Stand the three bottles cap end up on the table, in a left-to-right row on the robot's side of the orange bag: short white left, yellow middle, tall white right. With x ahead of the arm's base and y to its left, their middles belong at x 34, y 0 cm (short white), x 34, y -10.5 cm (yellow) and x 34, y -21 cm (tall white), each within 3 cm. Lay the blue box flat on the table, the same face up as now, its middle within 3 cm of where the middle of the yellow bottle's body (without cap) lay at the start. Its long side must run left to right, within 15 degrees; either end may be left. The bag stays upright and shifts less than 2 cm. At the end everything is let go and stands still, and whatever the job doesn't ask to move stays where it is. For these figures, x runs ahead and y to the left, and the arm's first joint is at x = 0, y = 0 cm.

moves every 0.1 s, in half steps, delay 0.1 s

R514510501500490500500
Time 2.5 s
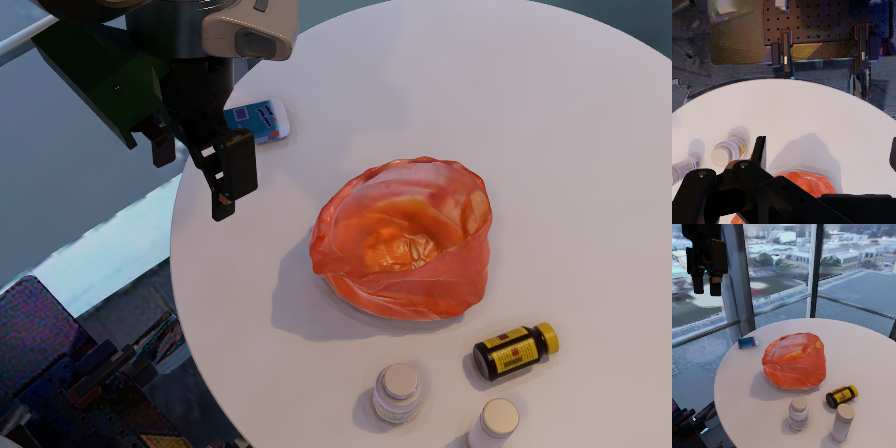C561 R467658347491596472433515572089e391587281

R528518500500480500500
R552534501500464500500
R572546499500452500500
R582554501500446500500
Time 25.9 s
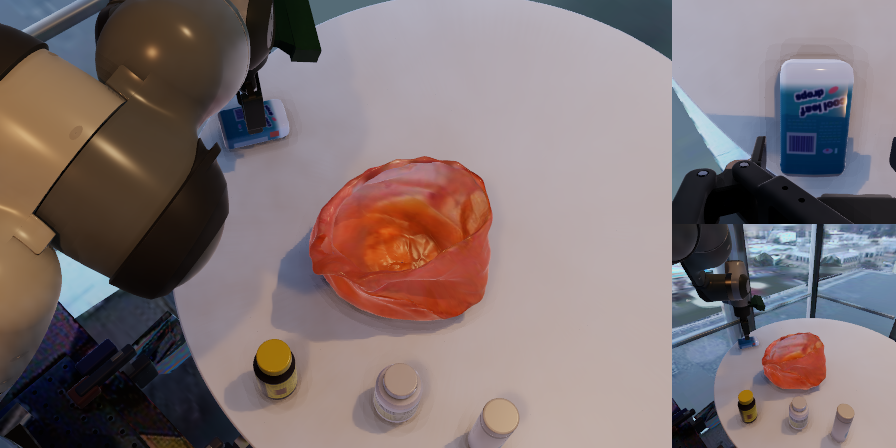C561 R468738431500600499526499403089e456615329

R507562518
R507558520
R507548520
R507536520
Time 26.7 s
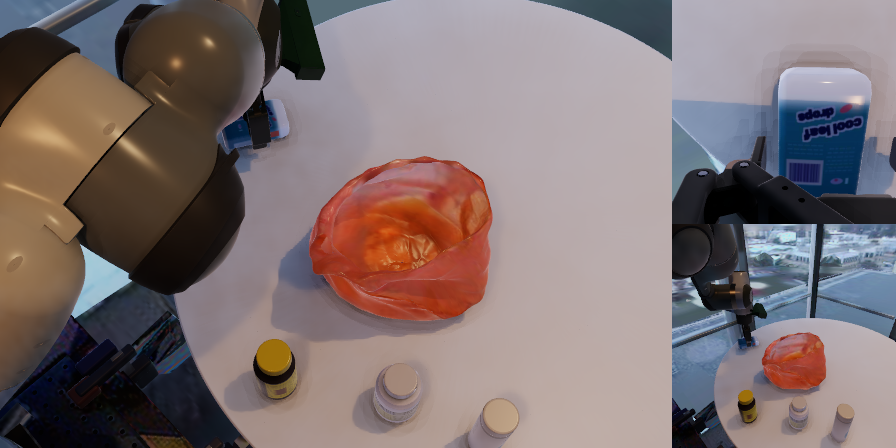C561 R469747432498600498527499404089e458619332

R505512516
R505512514504500498460
R505512512504500498460
R505512512504502498460
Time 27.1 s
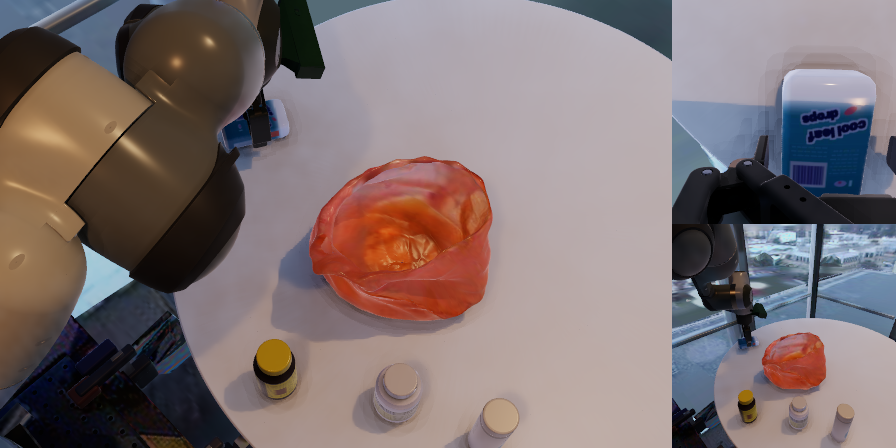C561 R469747432499600498528499404081e458620332

R502508508504502498460
R500504506502502500460
R498502502502502500460
R498502502502500500460
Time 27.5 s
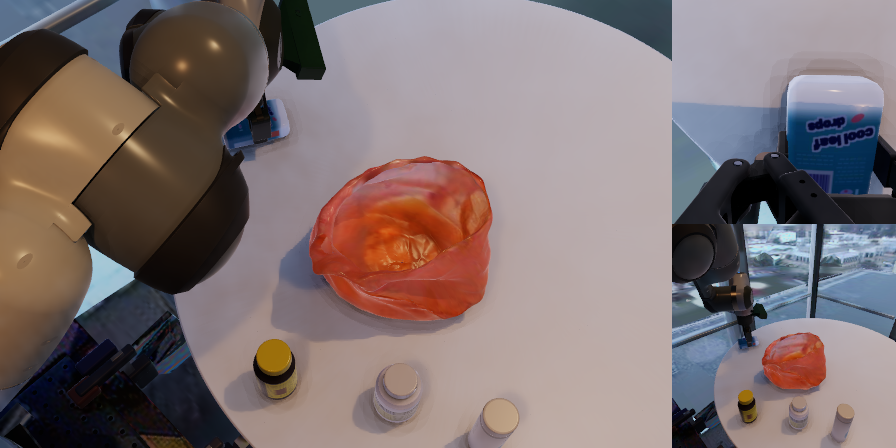C561 R470748433500600500527500404060e459621333

R498502502502500500460
hold
hold
hold
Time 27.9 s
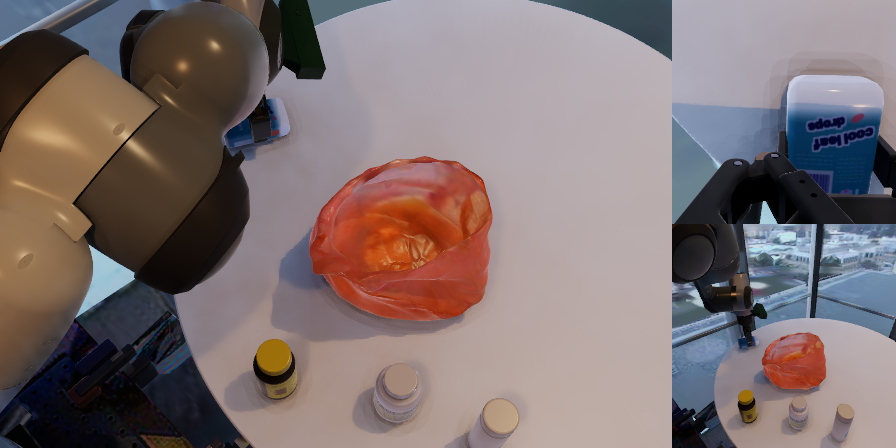C561 R470748434500600501527501404060e459620332

hold
R500474496
R502446496500502500490
R519414491498508500490
R537386482498516500490
R544388471496516500490
R542400465494514500490
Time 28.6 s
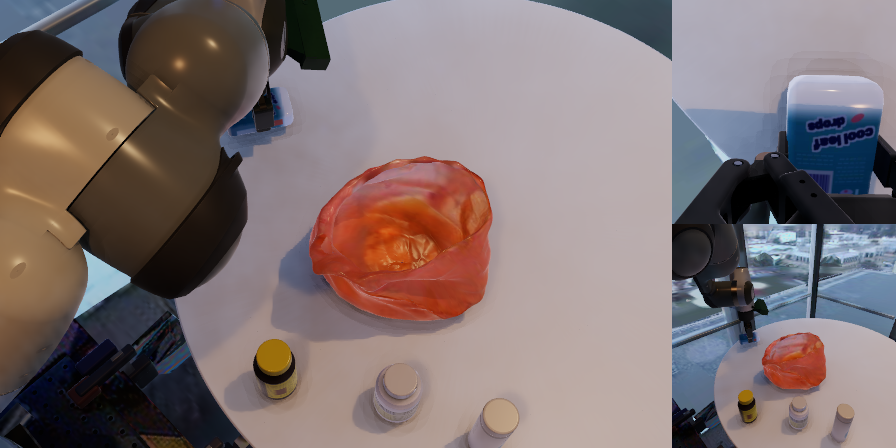C561 R474739435500600503521503402060e459618330

R522432467494508500490
R504456472494502500490
R493472476494500502490
R489478479494498502490
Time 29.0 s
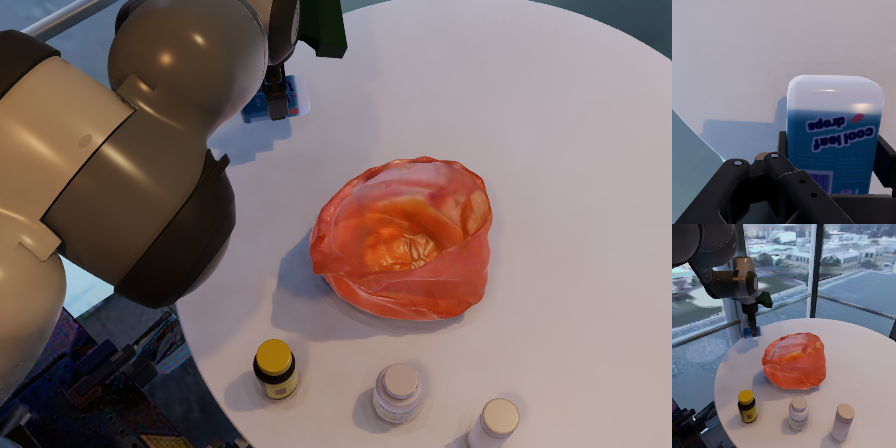C561 R478734434501600503518503402060e457614327

R489478477494498502490
R489478479494498502490
R491478481494498502490
R497480482
